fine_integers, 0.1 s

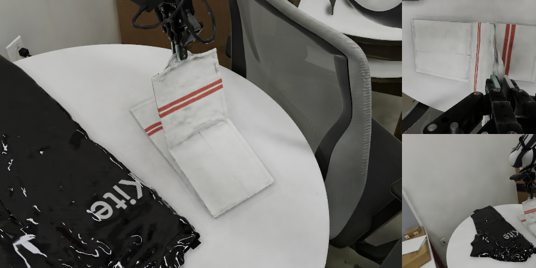R 651 -187 216, -10 4 -99, 97 -20 -10, 9. Camera 139 317 788, 45 -50 -74, -74 -67 0
65053,-18652,21552,-23645,-19259,796,880

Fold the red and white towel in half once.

68230,-19152,18131,-23754,-19132,1058,0
